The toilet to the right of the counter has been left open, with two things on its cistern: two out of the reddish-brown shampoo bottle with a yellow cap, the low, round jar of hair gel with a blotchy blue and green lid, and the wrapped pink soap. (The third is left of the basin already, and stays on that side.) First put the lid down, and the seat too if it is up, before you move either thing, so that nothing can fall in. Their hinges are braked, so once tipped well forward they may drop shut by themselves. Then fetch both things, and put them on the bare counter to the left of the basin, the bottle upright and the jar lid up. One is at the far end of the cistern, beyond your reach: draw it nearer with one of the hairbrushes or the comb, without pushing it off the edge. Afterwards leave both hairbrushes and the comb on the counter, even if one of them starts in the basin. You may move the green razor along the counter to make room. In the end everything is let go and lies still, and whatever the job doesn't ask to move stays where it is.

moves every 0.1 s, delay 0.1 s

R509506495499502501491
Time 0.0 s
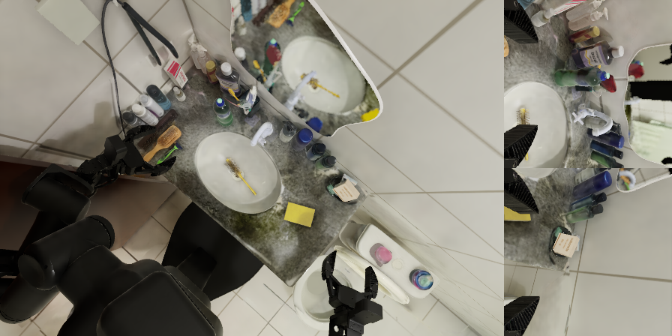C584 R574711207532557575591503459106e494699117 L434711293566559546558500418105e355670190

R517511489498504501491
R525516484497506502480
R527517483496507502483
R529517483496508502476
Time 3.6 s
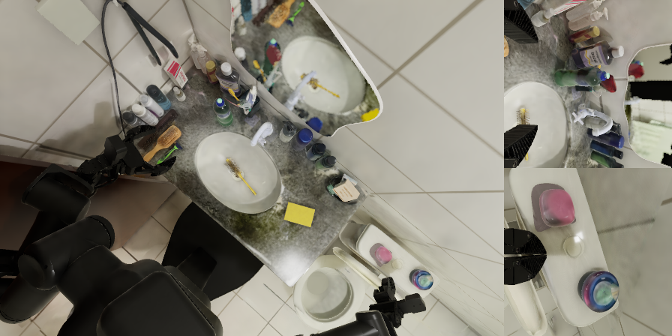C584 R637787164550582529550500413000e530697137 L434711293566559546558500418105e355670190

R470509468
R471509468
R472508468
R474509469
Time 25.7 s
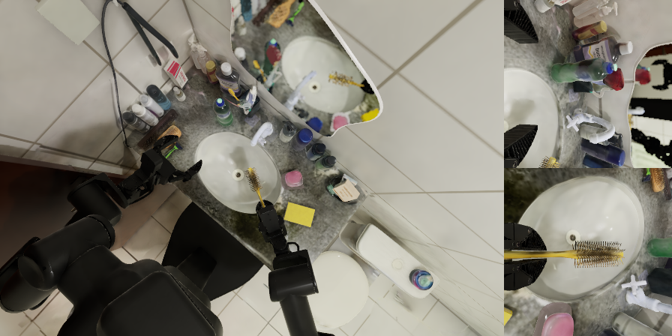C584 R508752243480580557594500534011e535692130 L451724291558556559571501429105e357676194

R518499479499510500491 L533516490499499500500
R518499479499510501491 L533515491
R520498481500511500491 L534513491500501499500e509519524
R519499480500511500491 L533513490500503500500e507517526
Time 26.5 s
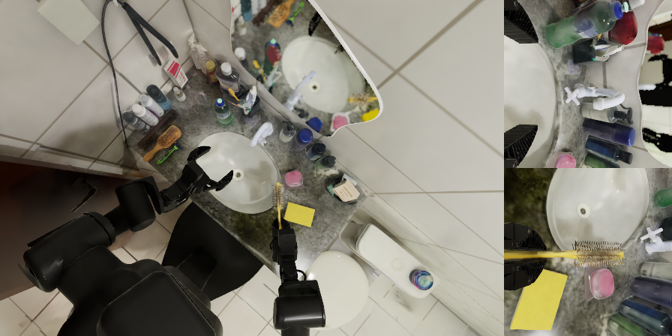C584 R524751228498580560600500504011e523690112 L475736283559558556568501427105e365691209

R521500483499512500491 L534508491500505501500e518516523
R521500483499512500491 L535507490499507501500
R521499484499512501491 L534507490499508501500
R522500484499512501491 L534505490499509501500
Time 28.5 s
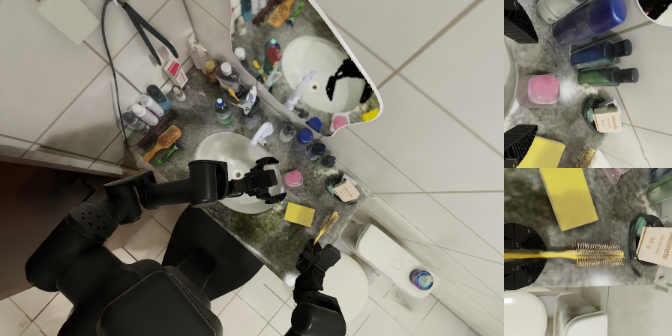C584 R556759207528588538581500441011e503699118 L528745266573566516522500402105e403704245

R501504502e509498498 L506500499e505497511
R501504501499501501491e512497496 L506500499500502501500e505497511
R502505498 L506500500
R502505500499501500491 L506500499500502500500
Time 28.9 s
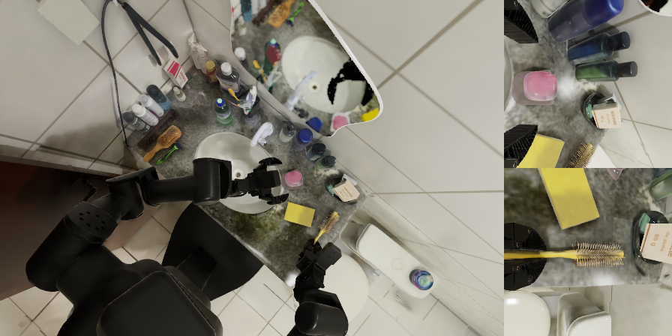C584 R557761207527589537580500440011e506699118 L530745266573567514519500402105e405703247

R501504501 L504501497
R500502501e508497498
Re509497497
hold
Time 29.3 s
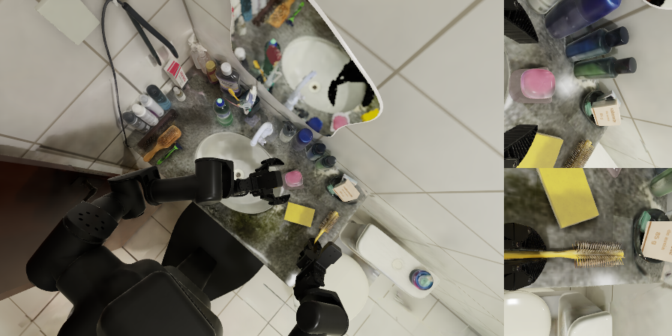C584 R557762207527589536580500439011e507699118 L531745265573567513517500402105e406703248

hold
hold
hold
hold
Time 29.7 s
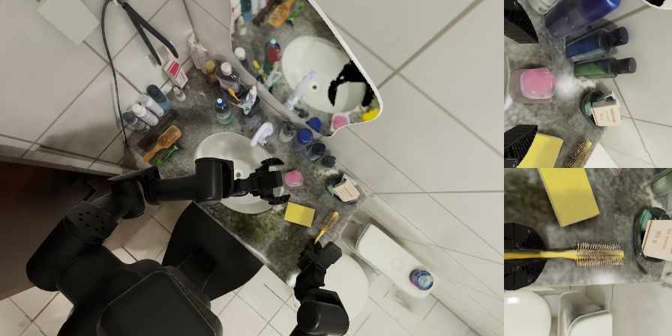C584 R557762207527589536580500440011e508698117 L531745265573567513517500402105e406703248

hold
hold
R500500500500500500525 L505509501500500500495
R500500500500500500525 L510517502500501500495
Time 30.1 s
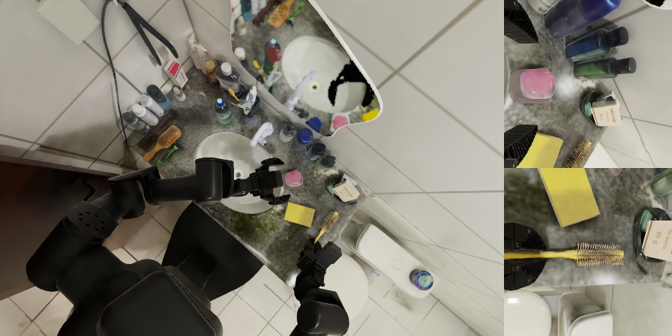C584 R557762207527589536580500440012e508698117 L532746265574566513517500402105e406703248

R500500500500500500521 L513523501499501501490
R500500500500500500509e511495495 L514523502500501501492
R494500493505501496500e501481467 L513522501500501500490
R490500483509501492500 L512522501500501500493
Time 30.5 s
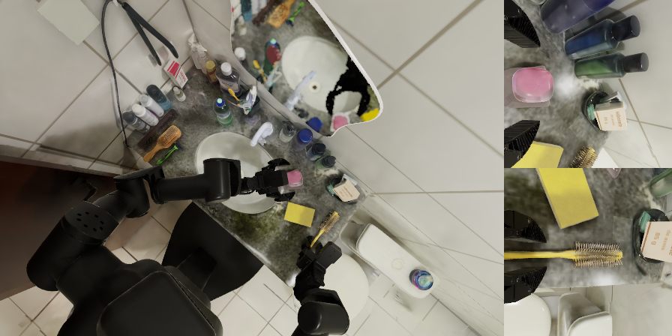C584 R558762207529588538579500439033e508696114 L537754266573567512516500401096e410703249

R477503478510500493500 L512522500500501500491
R478503478510500493500 L512520500499501500494e512497507
R483503486506500497467 L506512500499501501460e507497507
R488504492501500501467 L501504502501501501460
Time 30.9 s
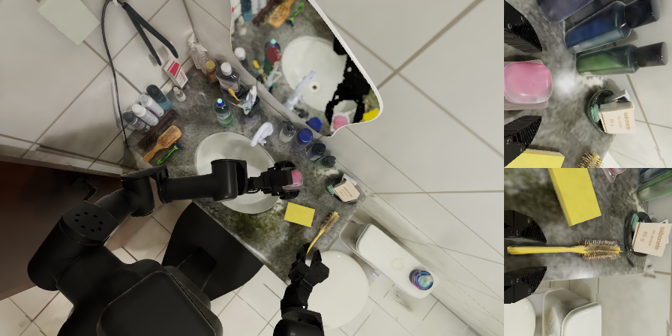C584 R553762201539578549579499438030e501685097 L541762266574567511515499401084e414702250

R498499501501500500475 L500500500500500500460
R500498502501500500491 L500500499500500500460
R499499501500500500491 L500500499500500500460
R500500501500501500491 L500500499500500500460
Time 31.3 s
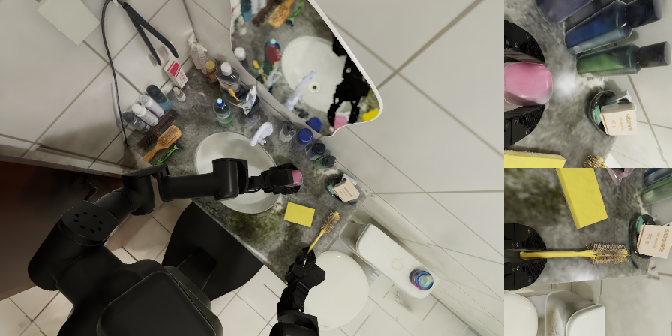C584 R552762200539578549579500438011e500683095 L541762267574567511515500401059e414702251

L500500499500500500460
R503487500501502500491 L493487498
R507476496500503500491 L487473497
R512464494500505500491 L483459498
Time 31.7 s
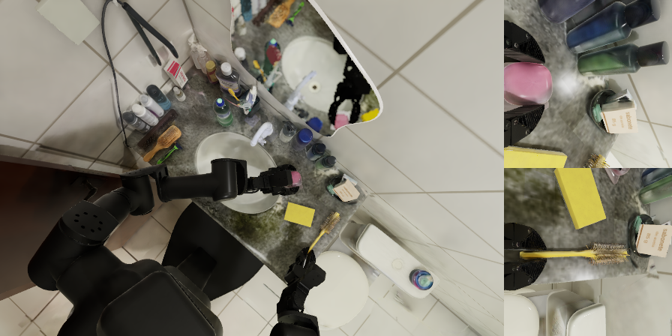C584 R552759200539578549578500437011e499683095 L539760266573568511515500401059e413702251

R515458493500506499491e488504503 L481453498
R512472497501504498491e490504504 L489470499
R507488500 L498488501
R502499499
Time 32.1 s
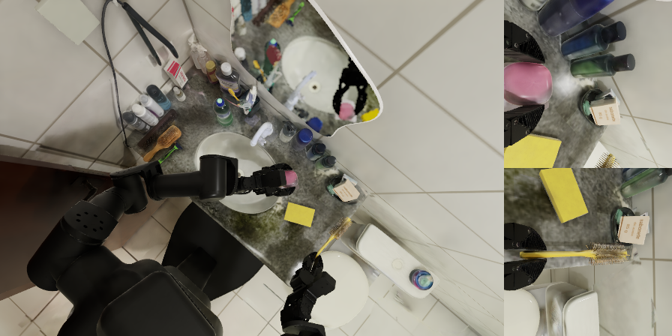C584 R556748198542577547574500433011e497683095 L534746265574567511515500401059e408702251

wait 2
R510500490497501499491 L486499503500492500490
R519501481495501498491 L472499505500483500490
R526500477494501496491 L466500501498481500490
R525502476493501497491 L466500500498481499490
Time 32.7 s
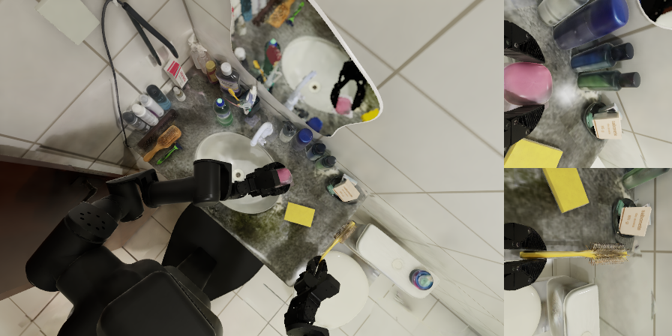C584 R560747193544578543573496432011e498683094 L527746268571567523530501404059e403704244

R523502476493501497491 L466499504499480499490
R525501476494502497491 L466500504499480500490
R525501476494501497491 L466500506499481500490e481499470
R524502475493501497491 L465500507499481499490e480497475
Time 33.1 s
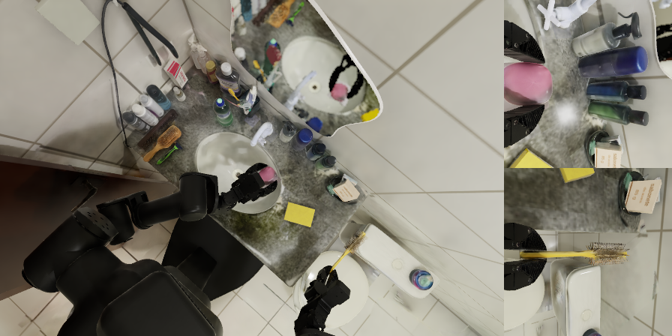C584 R570748184548580536572487432011e502681093 L513746270562567541555501417059e396706228

R524502475493501497491e506499500 L464501510500482500490
R524502476493502497491e505500500 L465501509499482500490
R525501477494502497491 L466500512499483500490
R525502477494501497491 L466500513499483500490e484494489
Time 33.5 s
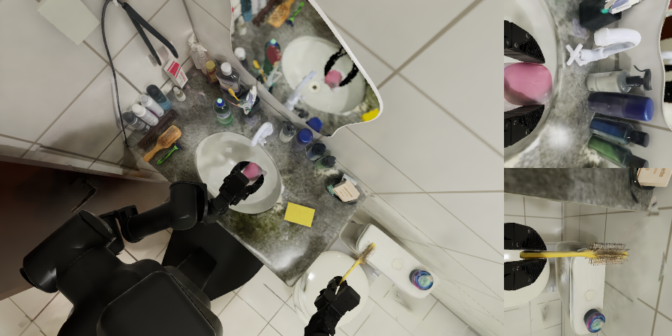C584 R579749175552581528570478432011e505679092 L499746274549567556575500434059e389704218

R525503476494501497491 L466500516500484500490e483494497
R524504477494501497491 L468501517500487500490
R525504477494501497491 L469501518500487500490
R524504477494501498491 L469501520500487500490
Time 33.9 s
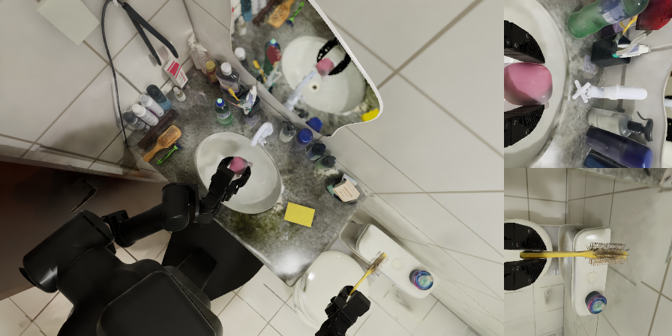C584 R589750166555581521569470434011e509677091 L485746281536567565587500451059e384702214

R525505477494501498491 L470501521500489500490e486496506
R525505477494500497491 L470501523500489500490e485496512
R525505478494500497491e509497501 L471501526501491500490
R524506477494500498491e509499502 L473502525500492500490
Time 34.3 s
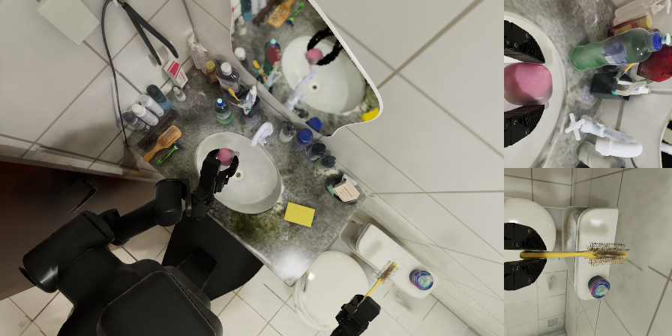C584 R598752157559580514567462436011e514674090 L473746289525567570594500466059e380700215

R524506479494501498491 L473503526500492500490
R525507479494501498491 L473502527500492500490e490497511
R524508480494500498491 L473502527500492500490e489496514
R524508479494500498491 L473501528501492501490
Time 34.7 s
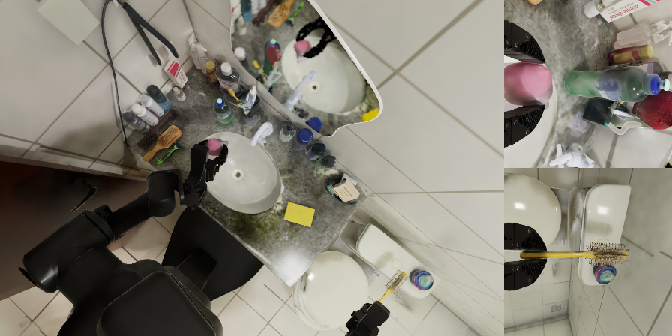C584 R608754149561579507565455439011e518673091 L463747299518567572597499477059e377699217

R523509480495500498491 L475501528501493500490
R524509480495499498491 L475501528501493500490
R524510480494499498491 L475502530501493500490
R524509480494500498491 L478502531500494500490e497499515
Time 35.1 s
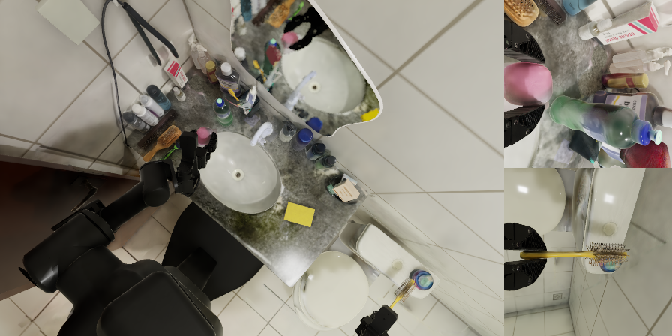C584 R618757141563577502564448443011e524671092 L453748310510567574599500486059e375698220

R524510481495500498491 L481502534500495500490e498500519
R525510480495499498491 L484503536501496500490
R524511480494499498491 L491505536
R524511480494500498491e511504510 L495506537
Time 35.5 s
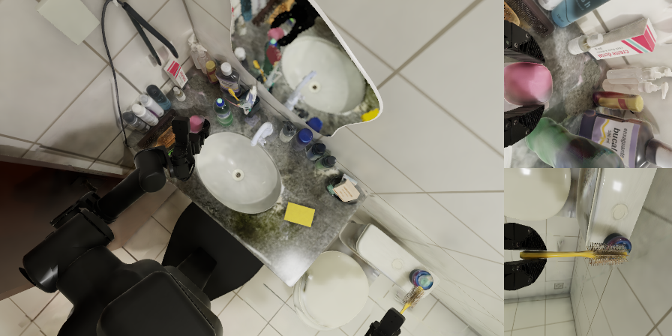C584 R628761133566575497563442448011e529670094 L446750322506567574600500492059e375699226

R524512482495500498491e511506511 L500507538501501500490
R524511482495500498491 L503508537501502500490
R514507488497499499491 L503504522
R513505490497499499491 L503504519500502500490
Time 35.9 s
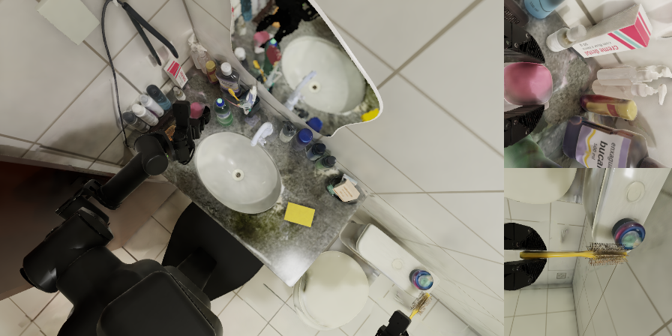C584 R637765126568573492562437453011e534671098 L446753336507567574600500491059e378699235

R514507489496500499491 L504507520
R515507488497500499491 L503507523500502500490
R510503494 L503504513
R508502493498500500491 L502506508
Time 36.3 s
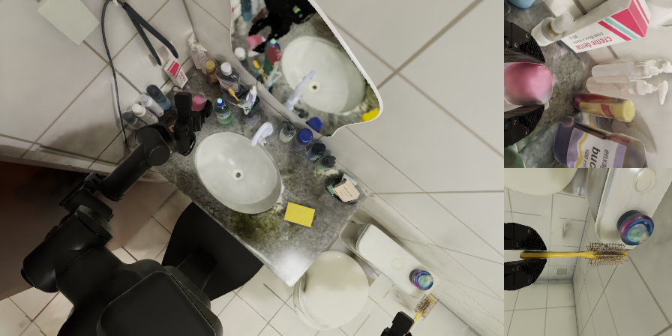C584 R642767123569572490561435455011e536672101 L447756343509567573599499488059e380699240

R508503494 L503509506
R508503494498500499491 L502509506
R507502495 L502507505
R505502496 L502505504
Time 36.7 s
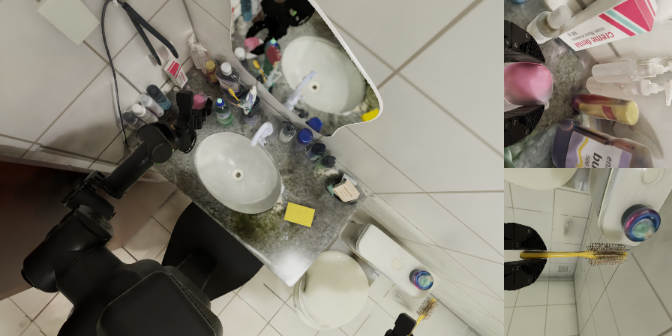C584 R645768120569571489561434457011e538672103 L447759345509567573599500488059e381699241

R504502497499500500491 L502504503
R504502496 L502504503
R504502497499500499491 L502504503
R504502497 L502504503
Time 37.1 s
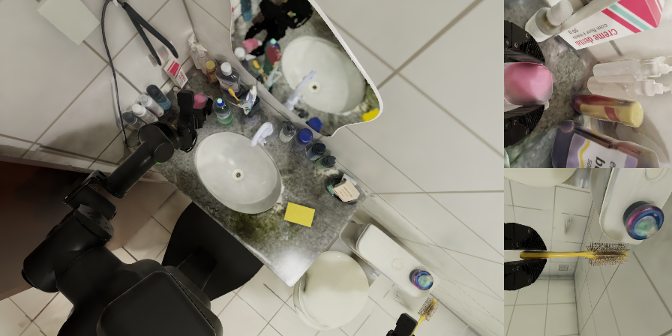C584 R646769119570571488561433458011e539673104 L447761346509567573599500488059e382700242

R502502498 L502503503
R501501498 L502502502
L502500501
hold
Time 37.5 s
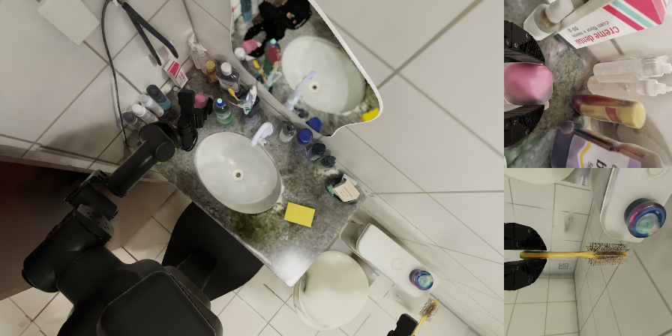C584 R647770118570570488560432458011e539673105 L447762347509567574599500488059e383700243

hold
R509506507498498499491 L501500500500500500514
R517512514497497498491 L501500500500500500514
R520515521497498498491 L501500500500500500512
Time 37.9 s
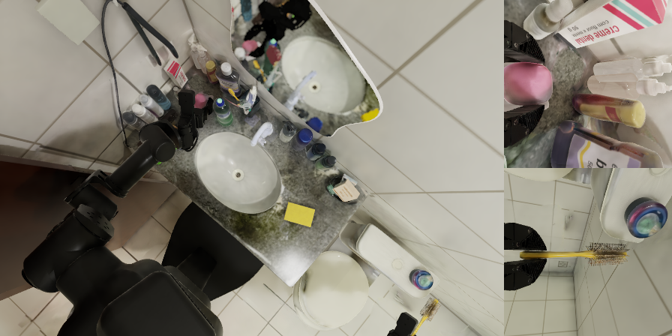C584 R649771119571569487560431461011e540675108 L448762347509567574599499488063e383700243

R521515521497498498491 L500500500500500500506
R520514524499496498491 L499488495
R517514523500495498491 L498477489
R502510520503493501491 L498470483
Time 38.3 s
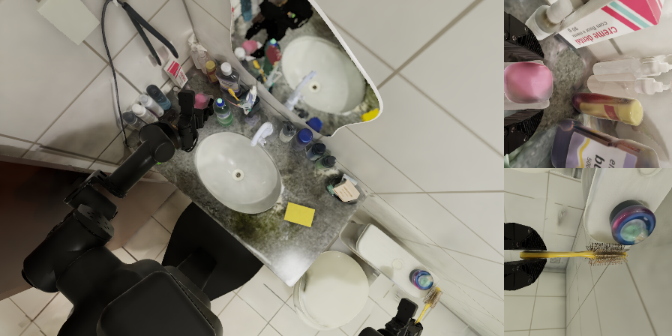C584 R657777128574567489560428466011e544680120 L448759345509567573599499488071e382700242

R488507519506491504491 L497471479
R486503511505492504491 L498478482501500500500
R482502512505495503491 L497484478502500500500
R478502518505496503491 L498488469502499500500
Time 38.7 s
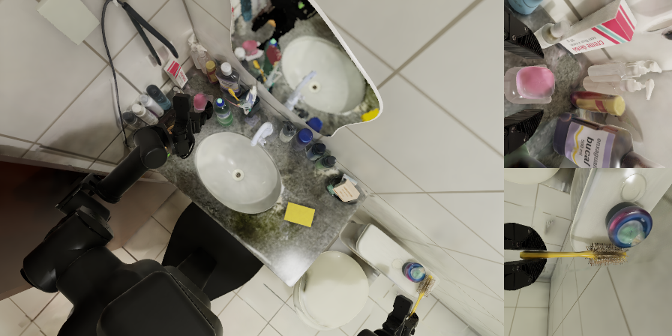C584 R654780135572570501566433468011e543680118 L447749338509566574599500488072e378699237

R473503521505497504491 L498490464
R472502520504499504491 L499491463501500500500
R473501521503500503491 L499491464502500500500
R472501522504501503491 L500492462502500500500e491496470
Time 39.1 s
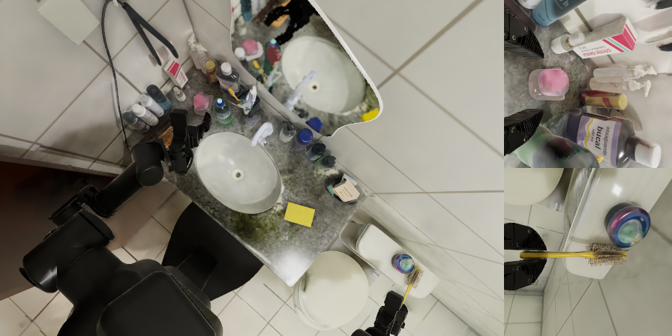C584 R644781143568573508571438465011e540679112 L446744325508564576599500489071e374698228

R472501522504501503491e486506492 L503493462501500499505
R471502522504501503491e485507493 L506493462501501499505
R471502523504501504491 L511494464501503500511
R472502522504501503491 L514496464501504500509
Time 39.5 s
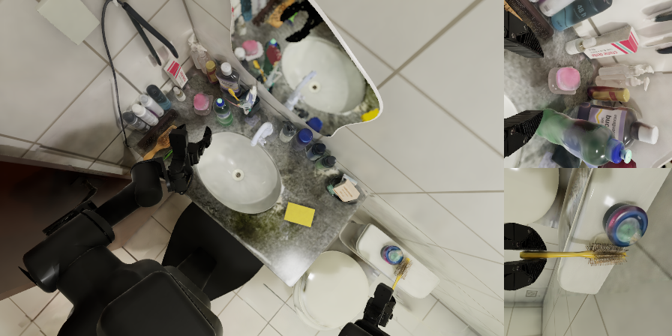C584 R632781152565576510573443461011e535681109 L448741311509562578599500489076e371696218

R475501521504501503491 L518497466501505499517
R475502519503501503491 L521498467500506499513e496497496
R486488503503501502491 L523498469500506500520e498499501
R494479490504500503491 L522498473500506500515
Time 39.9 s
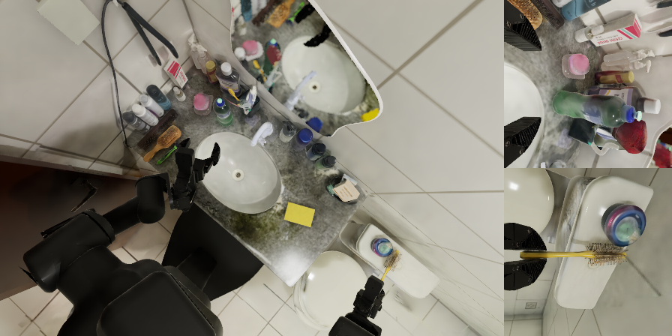C584 R622781159561578513574449457011e532681107 L455739298514560578598500482092e369695214

R502481484 L516499482500504500510
R499484489502501501491e494492487 L507499493
R494485493503501502491e491493488 L502499499
R495485493
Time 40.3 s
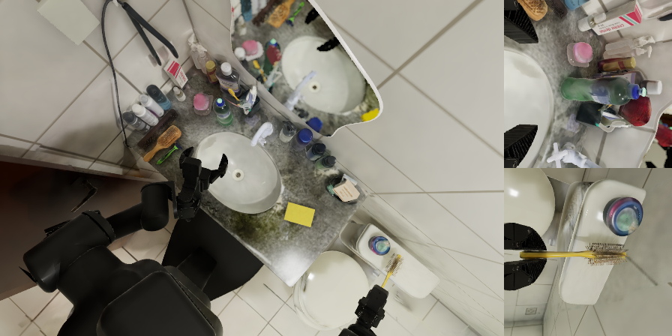C584 R621774155559579516576453455011e530677101 L460739292518560578597500478105e369695214

R496488494502501501491
R496490495 Le496499506
R498492495501500501491 Le496498506
R498494496
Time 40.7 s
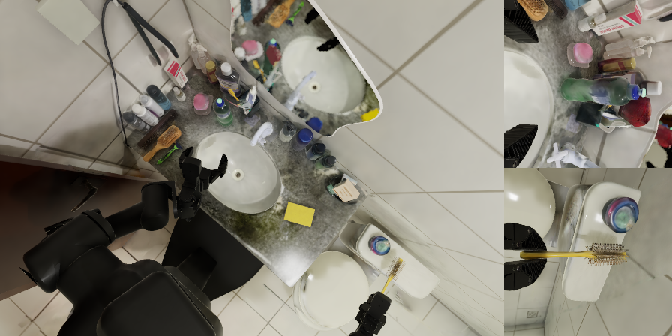C584 R619770153558580518576455453011e528674097 L460739293518560578598500478105e369695215

R499494497501500500491
R498494498
R498494498501500500491
R498495498501501501491
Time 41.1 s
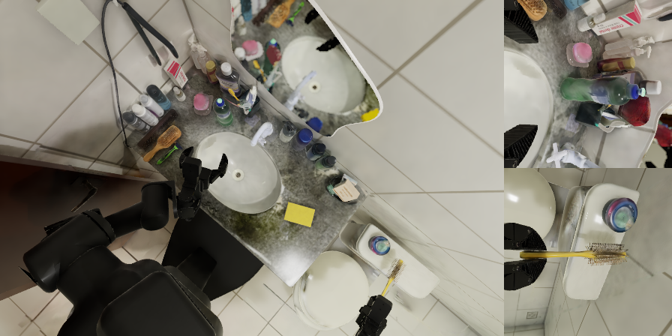C584 R619768152558580519576456453011e527673095 L460739293518560578597500478105e369695215

R499497498
R500498500
hold
hold
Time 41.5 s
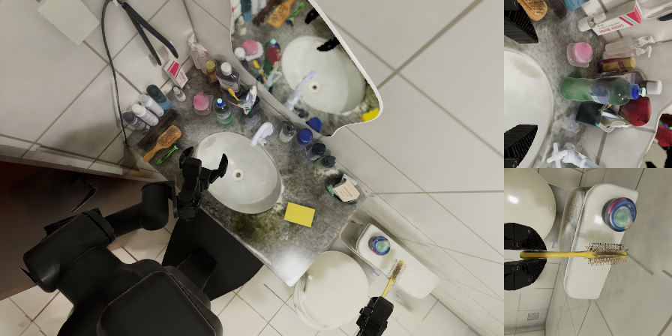C584 R619767152557580519576457452011e526672094 L460739293518560578597500478105e369695216

hold
R489494507503500501491
R478489515506500503491
R473487518506501504491
R474486518506501504491
R475485519507500503491
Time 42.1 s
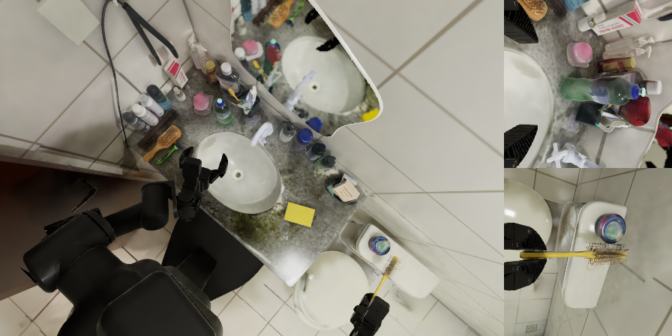C584 R610763157554581524578464448011e522672092 L460739293518560578597500478105e369695216

R475485518506501503491
R473486518506501504491
R474485520507500504491
R474487518506501503491
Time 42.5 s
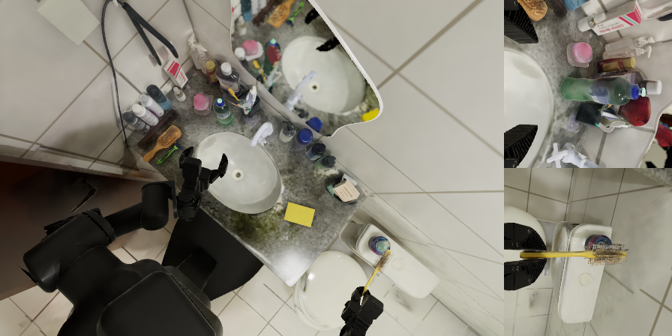C584 R599757165549581531579473445011e516673090 L460739293518560578597500478105e369695216

R474488518506501503491e481510501
R473489520506501503491e480511502
R474488520506501503491
R474489521506500503491
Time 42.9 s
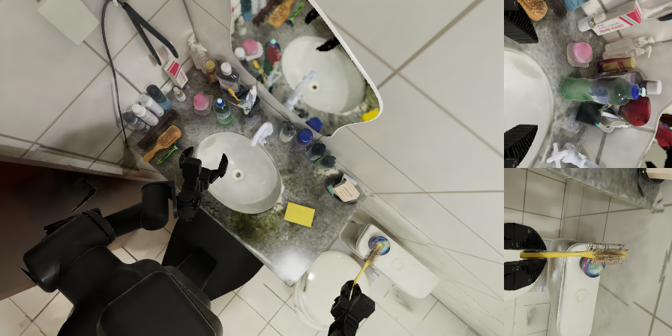C584 R588753173546581537579482442011e509676090 L460739293518560578597500478105e369695216

R474491520505500503491
R472494520504501503491
R470494522505500503491
R470496523505500503491
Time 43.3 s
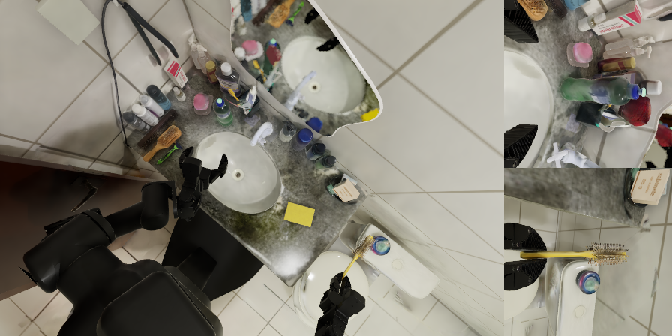C584 R578750181543580542579489440011e503679092 L460739293518560578597500478105e369695216

R471498521504500502491e481511508
R470500522504500502491e481512510
R469500523504500503491
R470504522503500503491
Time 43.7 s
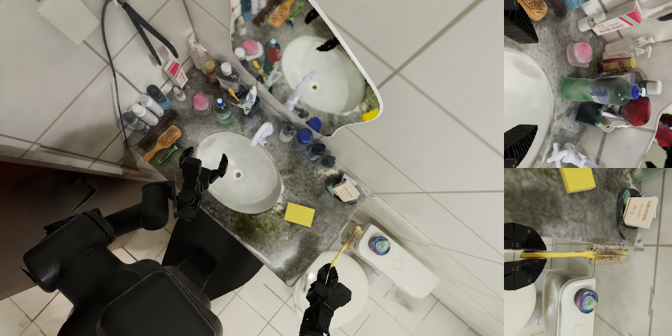C584 R566749189541579546579495439011e496682094 L460739293518560578597500478105e369695216

R471506523503500502491
R482505515
R485509512
R488512510501500500491
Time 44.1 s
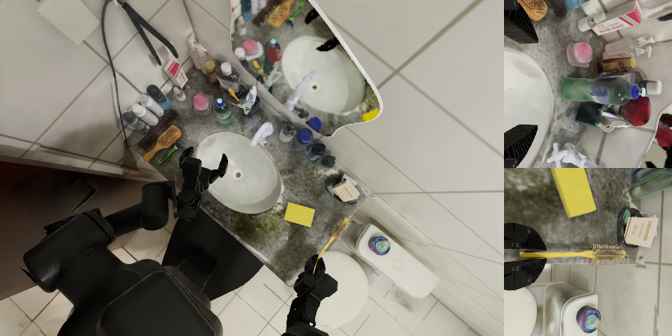C584 R558751195539578549579498439011e492685097 L460739293518560578597500478105e369695216

R484515511
R491509506
R494509504
R497510503
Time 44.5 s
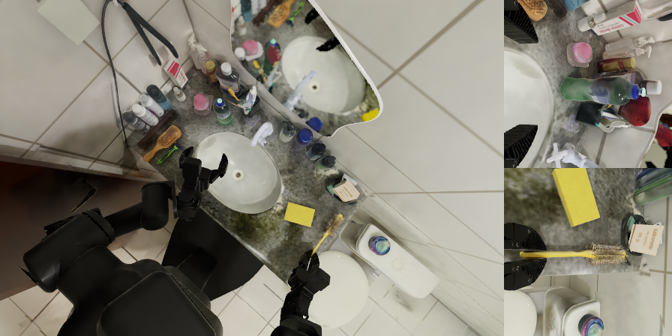C584 R554755199539578549579499439011e491686098 L460739293518560578597500478105e369695216

R495511503
R496509503
R497507502501500501491
R497507502
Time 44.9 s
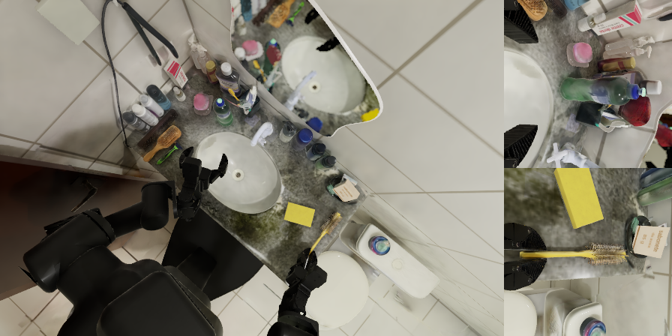C584 R552759200539578550579499439011e491686098 L460739293518560578597500478105e369695216

R497507501
R497507502
R498505502
R498503501
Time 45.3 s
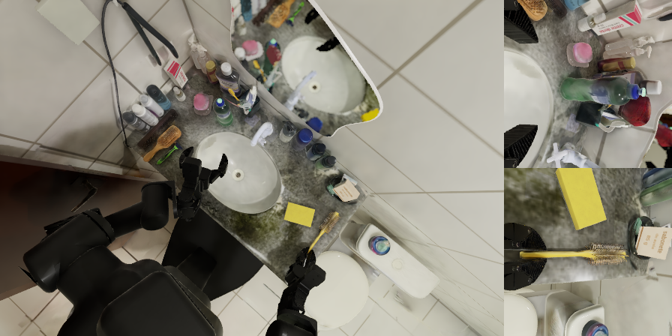C584 R552761200538578550579500439011e490687099 L460739293518560578597500478105e369695216

R499502501
hold
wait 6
R500500500500500500530
R500500500500500500530
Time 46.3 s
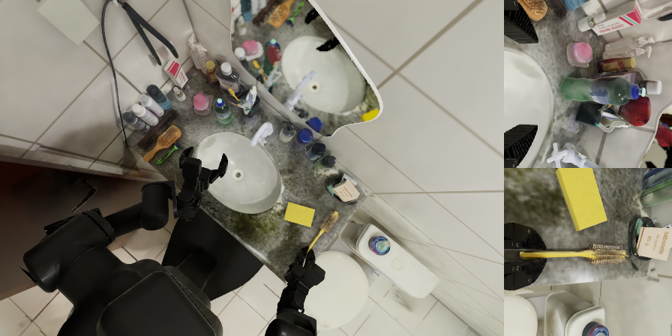C584 R551762200538578550579500439012e490687099 L460739293518560578597500478105e369695216

R500500500500500500526
R500500500500500500512
hold
hold
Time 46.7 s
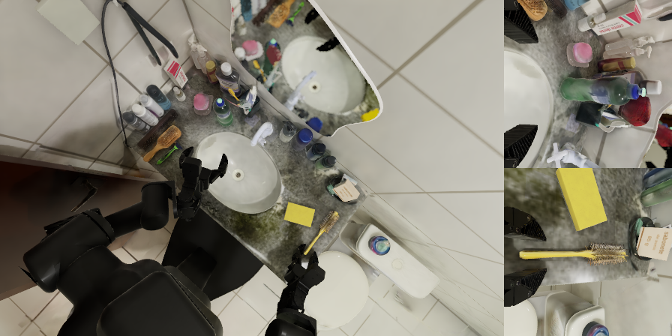C584 R551762200538578550579500439039e490687099 L460739293518560578597500478105e369695216

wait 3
R500483497500500500505
R501467495500501500505
R513463493500502499515
R523469491500503499513
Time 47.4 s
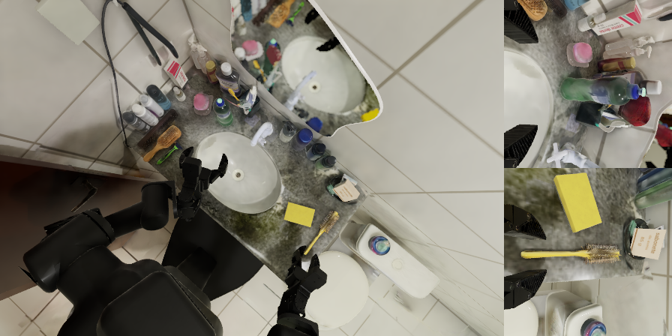C584 R551754199538578550579501439044e490686098 L460739293518560578597500478105e369695216

R533482489500505498521
R537492490501506498515
R535501490501506499521
R535503490500505499515
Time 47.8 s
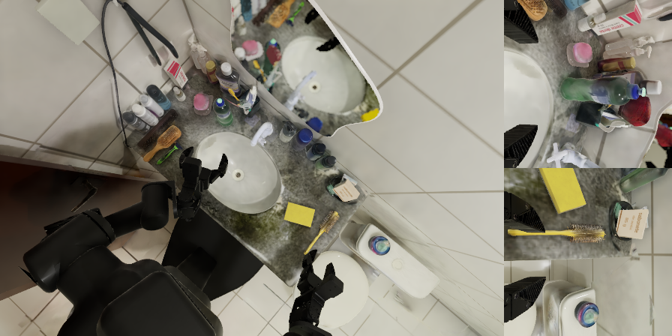C584 R563748196542577548575500434065e492688100 L460739293518560578597500478105e369695216

R535505491500505499519
R536505491500506499513
R535507493500506499516
R535508495500506499511
